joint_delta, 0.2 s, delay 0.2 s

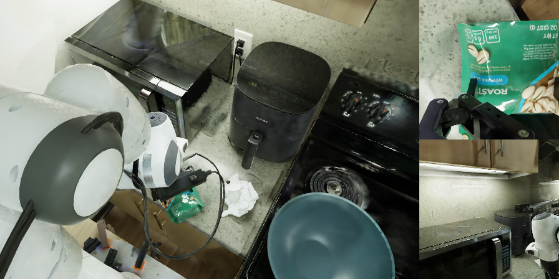R joints -1 4 5 -162 -26 157 -25, 323 15 22, -11 -16 -98, -82 58 0, 87. Camera 62 -237 900, 48 25 -84, 46 -89 0

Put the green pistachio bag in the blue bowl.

R492416497489626371438500
